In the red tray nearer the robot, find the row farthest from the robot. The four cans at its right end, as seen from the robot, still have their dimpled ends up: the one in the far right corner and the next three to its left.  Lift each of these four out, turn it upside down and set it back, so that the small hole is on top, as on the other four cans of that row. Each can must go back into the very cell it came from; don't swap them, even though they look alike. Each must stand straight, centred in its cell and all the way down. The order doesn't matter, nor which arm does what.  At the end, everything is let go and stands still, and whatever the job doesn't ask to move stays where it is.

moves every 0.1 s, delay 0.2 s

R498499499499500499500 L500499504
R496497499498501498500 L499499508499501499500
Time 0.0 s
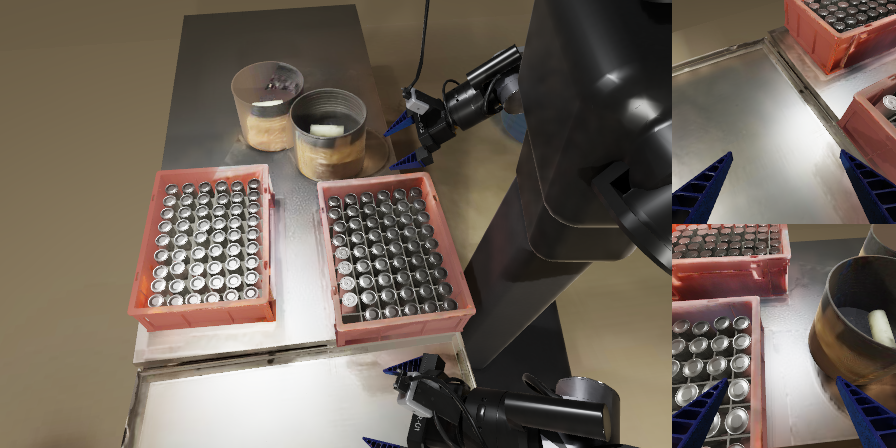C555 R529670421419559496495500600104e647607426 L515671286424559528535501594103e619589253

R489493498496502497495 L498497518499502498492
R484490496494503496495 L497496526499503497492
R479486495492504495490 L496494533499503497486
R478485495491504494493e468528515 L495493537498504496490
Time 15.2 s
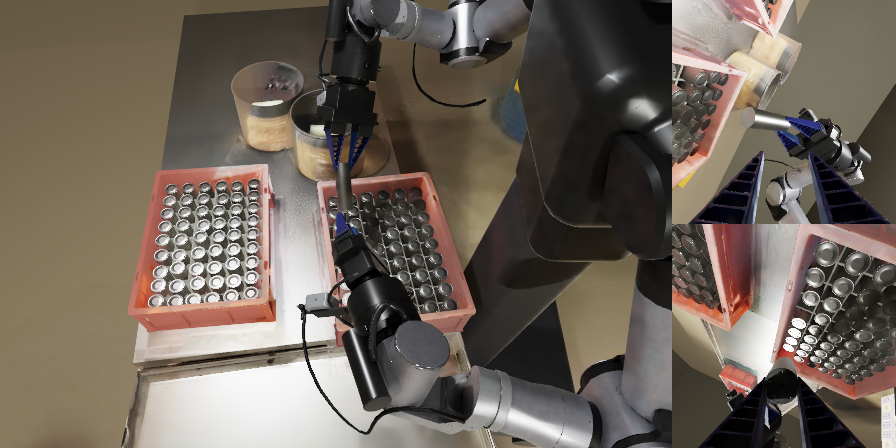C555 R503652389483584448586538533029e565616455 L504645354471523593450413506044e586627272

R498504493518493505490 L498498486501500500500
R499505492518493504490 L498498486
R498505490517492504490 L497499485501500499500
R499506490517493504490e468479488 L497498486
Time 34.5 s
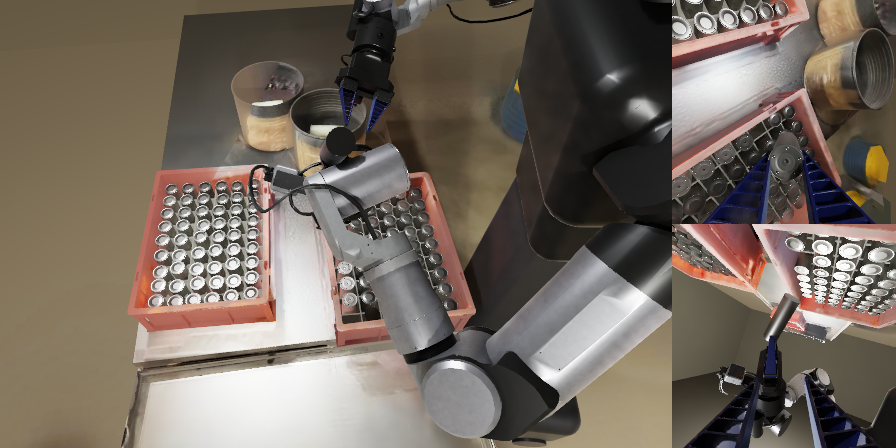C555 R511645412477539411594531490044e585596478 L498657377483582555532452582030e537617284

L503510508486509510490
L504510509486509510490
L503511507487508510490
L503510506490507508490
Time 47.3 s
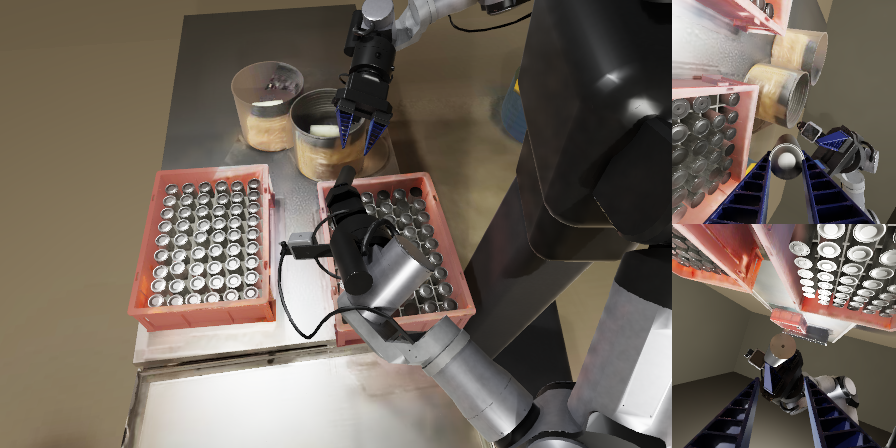C555 R509648397477541412595530489044e583599476 L502649374474539589466411529029e566622266

R500500495 L504499497509494493490
R500500495 L503499498507495494490
R500500496 L504498499507495495490
R500500496 L503498499507495495490
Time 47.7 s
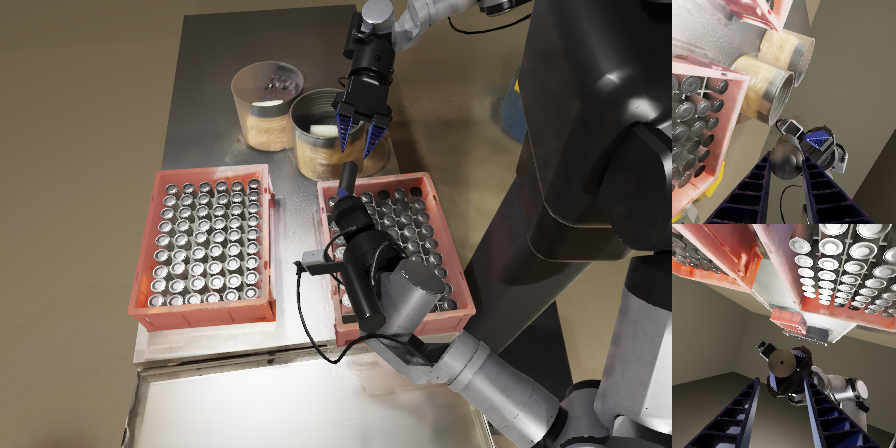C555 R509648396477541412595530489044e583600475 L504649373471531591456412516029e574624267

R500500497 L503499499505496496490
R500500497 L502499499504497497490
R500500497 L501498500503498499490
R501500497
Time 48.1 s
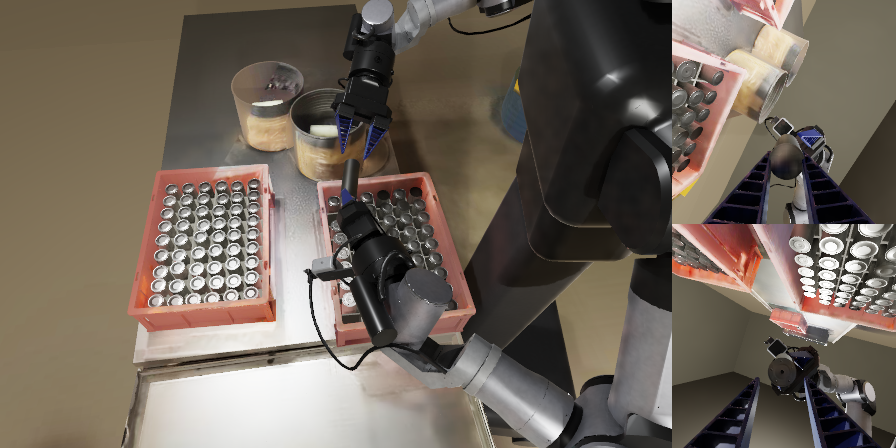C555 R508648395477541412595530489044e583600475 L506649372468526591450414507029e578625268

R501500498
hold
hold
hold
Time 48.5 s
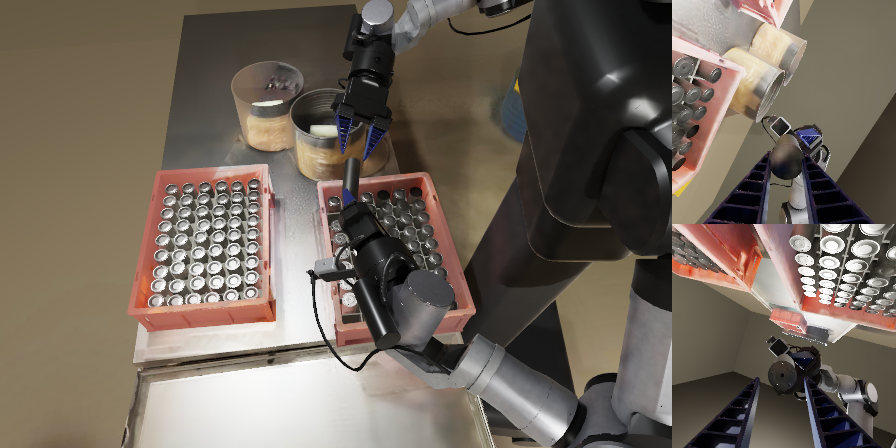C555 R508648395477541412595530489044e582600475 L506649372467525591450413506029e580626269

hold
R499501494
R498502489
R497500487500499500500
R498500487
R498499488
R499499489
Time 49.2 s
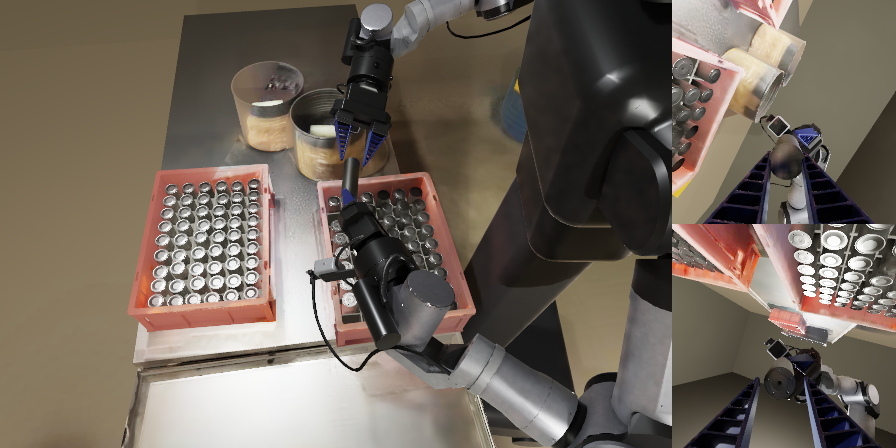C555 R508649391477541412595530490044e581601474 L506649372467525591450413506029e580626269

R499499492
R499499494
R500499497499500500460
R500499498499500500460
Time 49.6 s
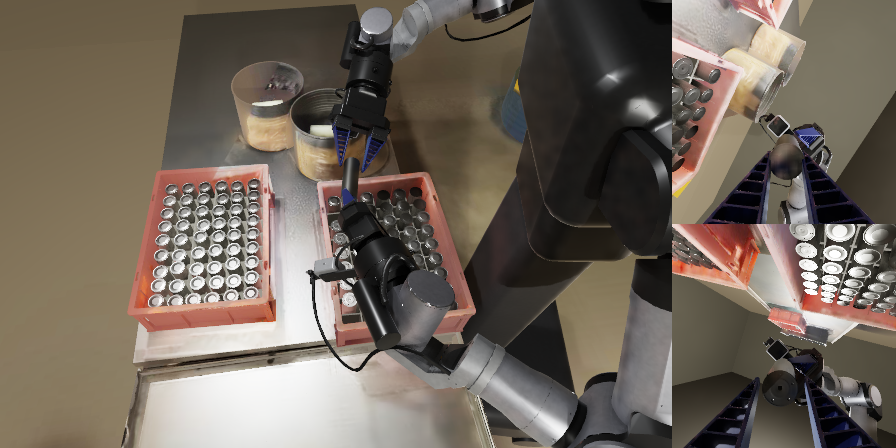C555 R507649388478541412595530490044e580602474 L506649372467525591450413506029e580626269

R500500499500500500469
R500500500500500500472
R500500500500500500472
R500500500500499500472
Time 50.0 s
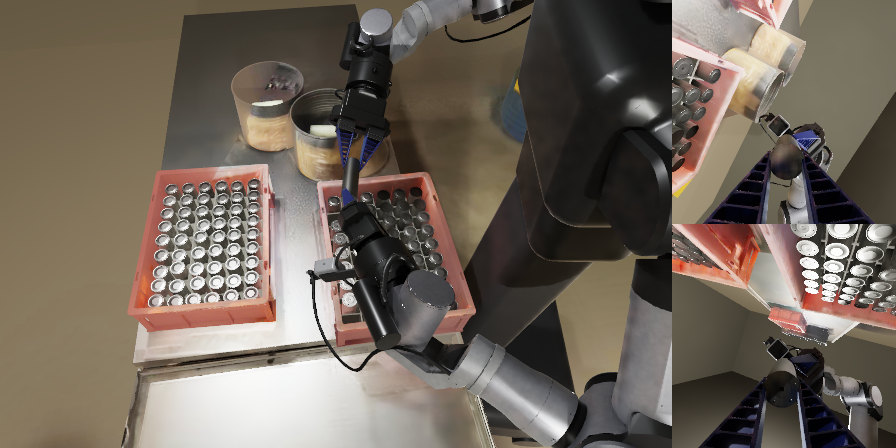C555 R507649387478540411595530490029e580602473 L506649372467525591450413506029e580626269

L500500500500500500516
L500500500500500500516
L500500500500501500514
hold
hold
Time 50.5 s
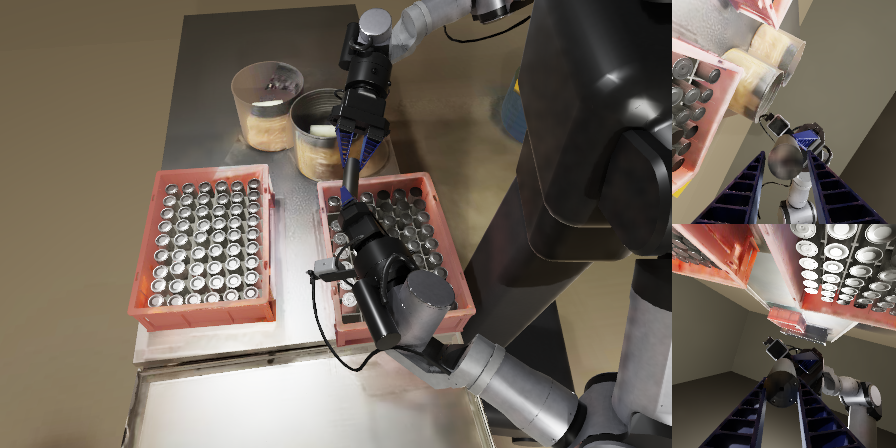C555 R507649387478541411595530490029e579602473 L506648373467524591450413505044e580626269

hold
hold
R500500501 L500501498
R500500502 L500501497
R500499505 L499501493
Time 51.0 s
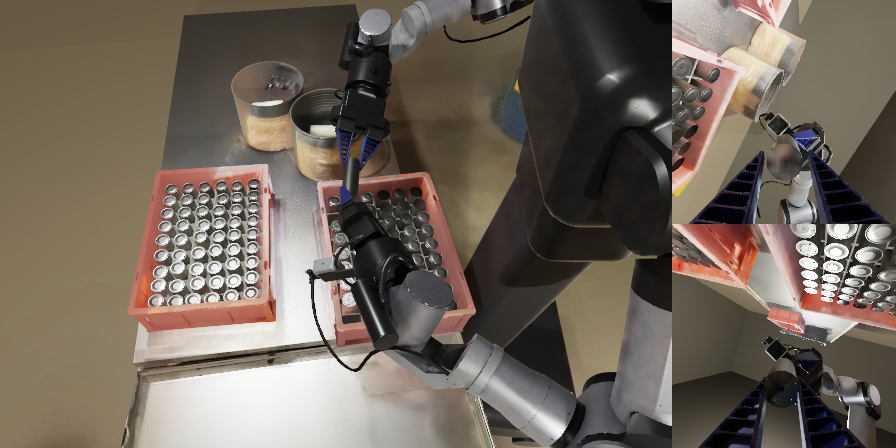C555 R507649387478541411595530491029e579602473 L505648372468524591450413506044e580626269

R500499508 L500501490
R499501511504500501490 L499501487
R498502511507499501490 L499501486
R495501510511496503490 L498501486
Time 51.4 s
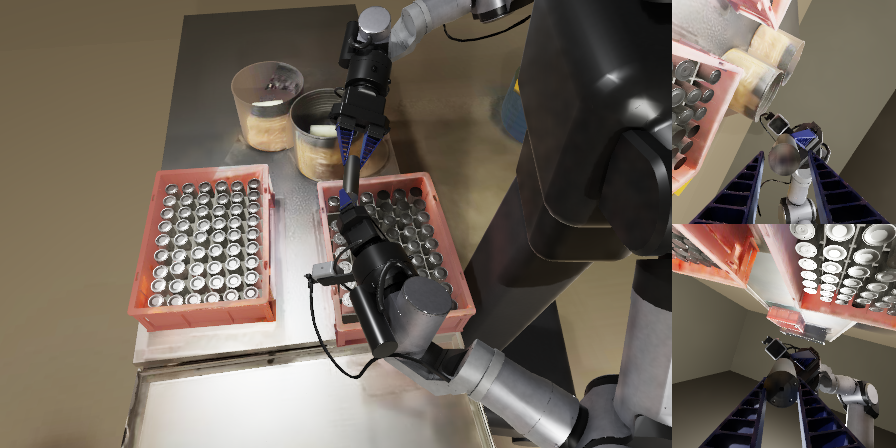C555 R508649390479542412595530492029e579601474 L505648369468524592451413506044e580625267

R494501508514495504490 L499501487
R493500507516494505490 L499500487
R494501505517493505490 L499499487
R494501504517493505490 L499499488
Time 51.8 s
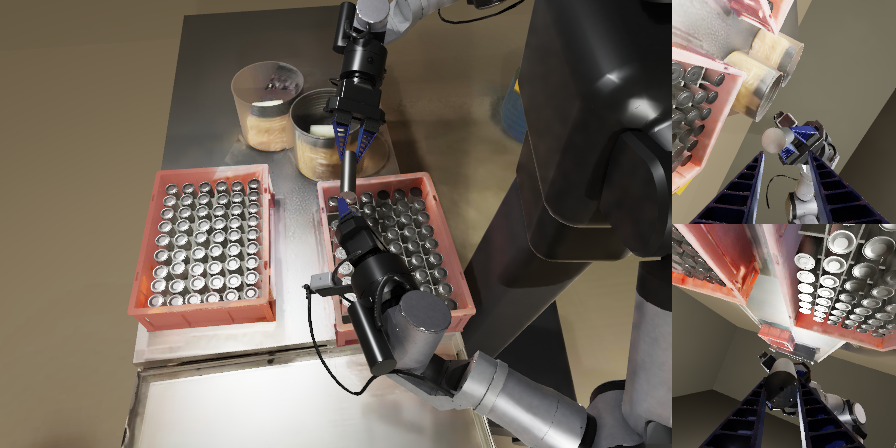C555 R505650394482557420594535504029e575594476 L505648364468524592451413506044e581624266

R494501504517494505490 L500499489
R494501503517494505490 L500499488
R495501502517493505490 L499498488
R496502500517493505490 L499499489
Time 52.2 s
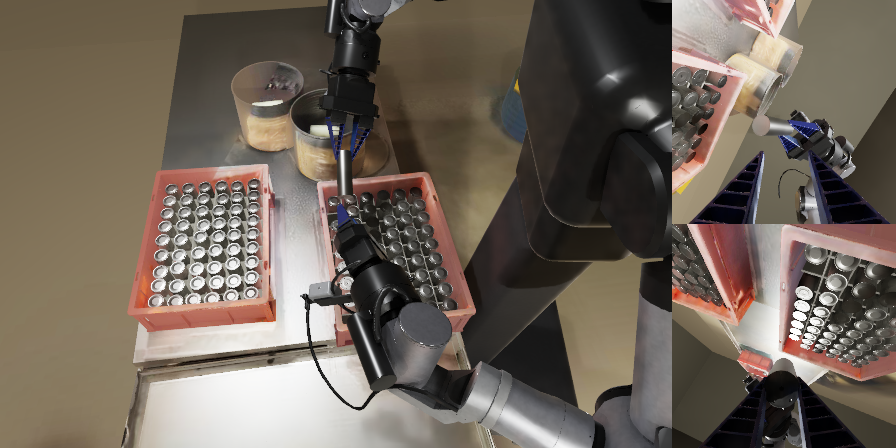C555 R503652396484575436590538521029e567586477 L504647360468524592451413506044e582622264

R496503500517493505490e481495493 L500499491
R497503498516493504490e480498490 L500500494
R497503497516493504490 L500500496499499500500
R497504498517493505490 L501501498
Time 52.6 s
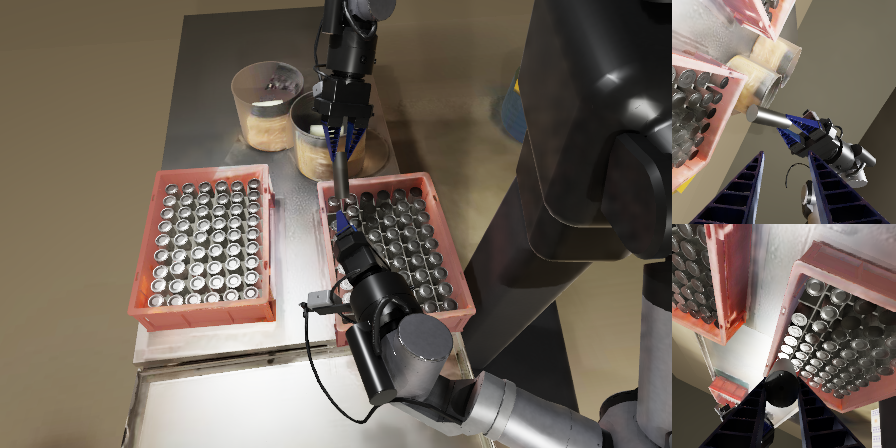C555 R501653397484588455585536539029e559583474 L504646356468524591451413506044e583621262

R497504497517493505490
R498505496516493505490
R498506495516493505490
R499508495517493504490
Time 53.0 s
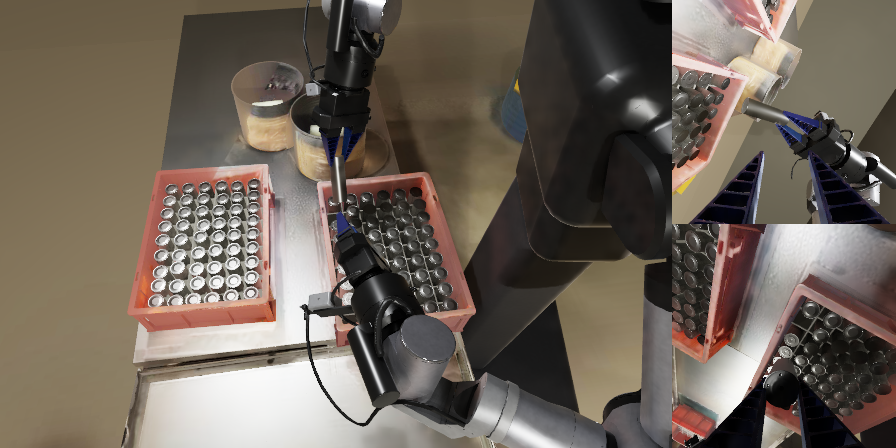C555 R499656397481595476579530554029e550582468 L504646356467525591450413506044e584621262

R499508495517493504490
R500509495517493504490
R500509495517493504490
R500510495515493504490
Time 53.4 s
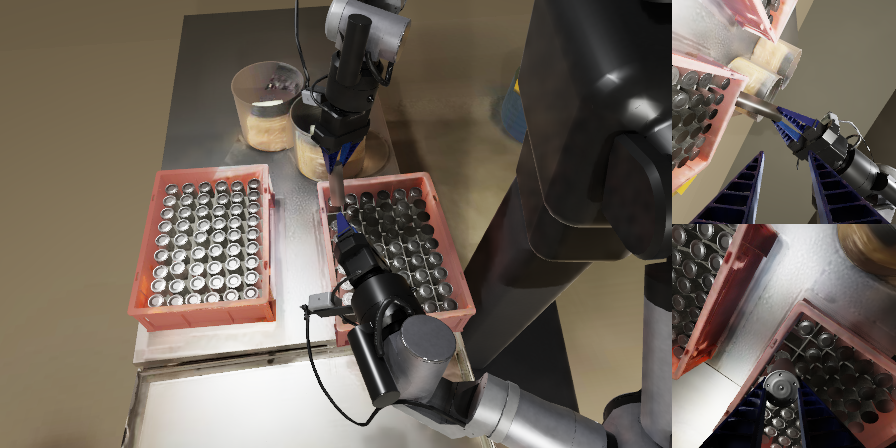C555 R499659396476597498571519567029e540583458 L504646356467525591450413506044e584621262

R499509497513495504490
R500508498511496503490
R500506497508497502490
R500505498507498502490
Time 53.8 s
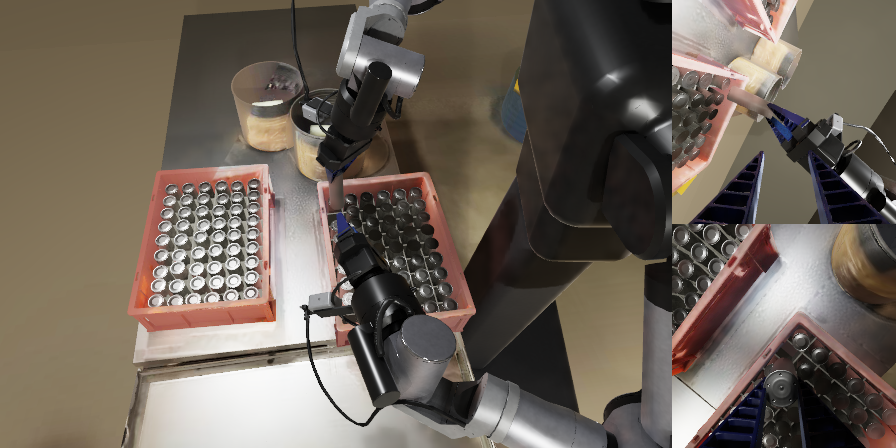C555 R499663394470594516565507576029e533585447 L504646356467525591450413506044e584621262

R500504499506498502490
R500504499505498501490
R499503499503499501490e493490491
R499503499503499501490e492488491
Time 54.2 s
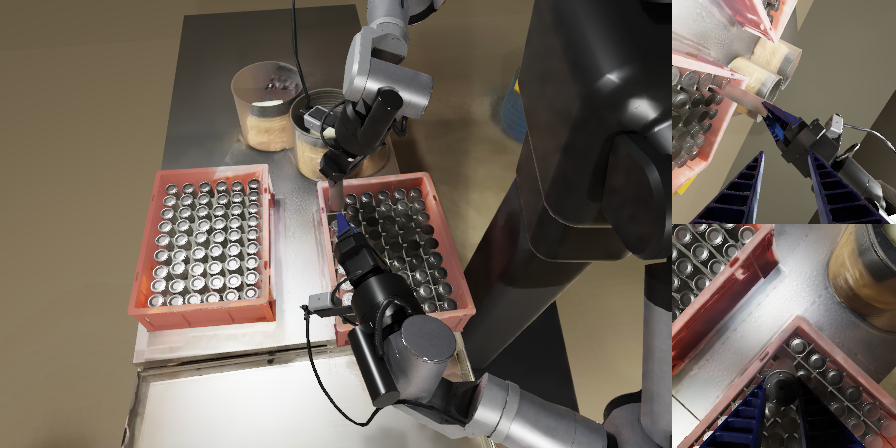C555 R499665393468592523562502578029e530585442 L504646356467525591450413506044e584621262

R499502500504498501490
R500502499
hold
hold
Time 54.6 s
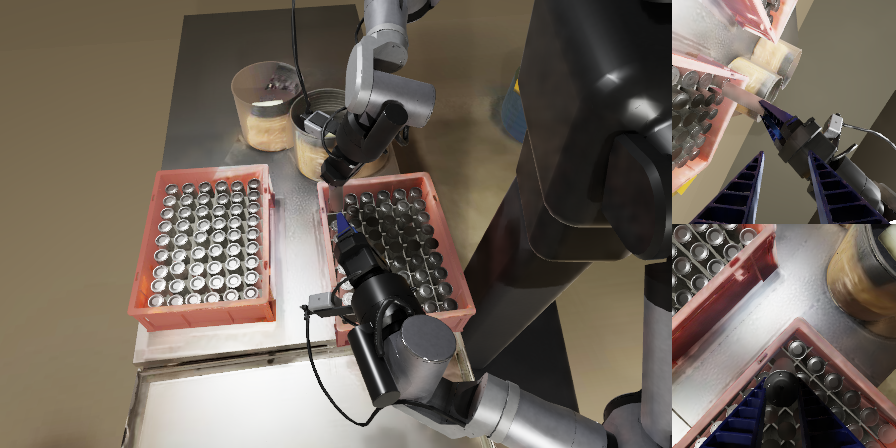C555 R499666393467591525561500579029e529584439 L504646356467525591450413506044e584621262

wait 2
R500504499
R500508499
R500512499
R501513500
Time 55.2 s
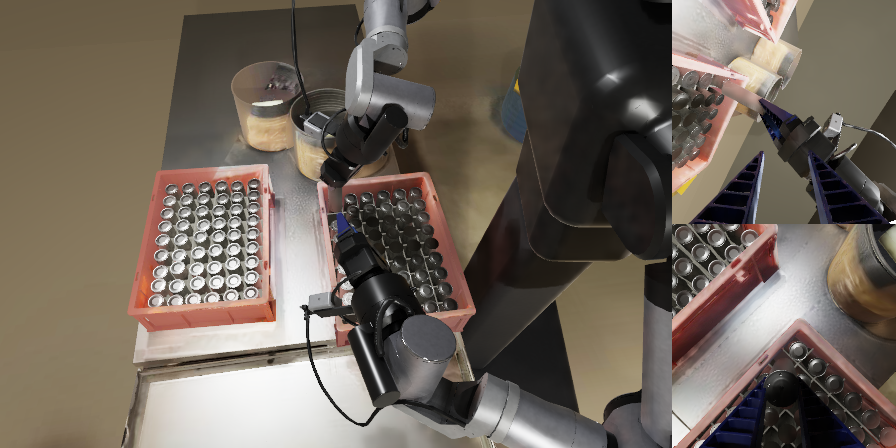C555 R498667393466591526561500579029e528584439 L504646356467525591450413506044e584621262

R501514500e499501497
R501514500e499501497
R500512500
R501511500
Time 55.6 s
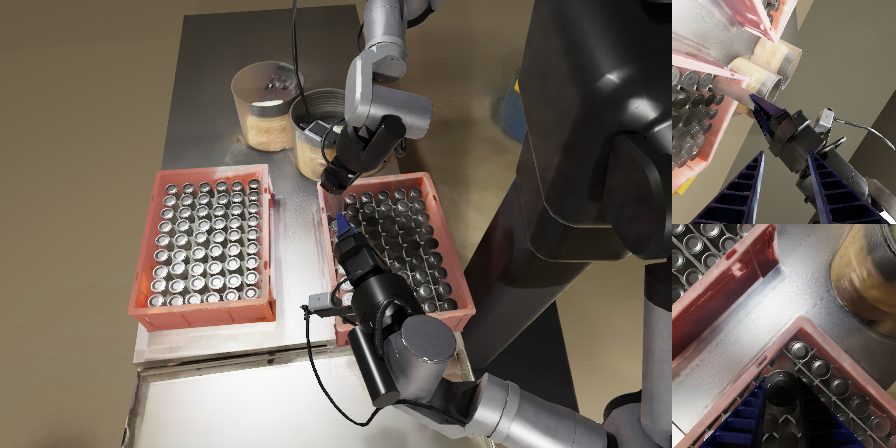C555 R498672393467591526561500579029e529586438 L504646356467525591450413506044e584621262

R502512500
R502512500
R502515500
R502518500
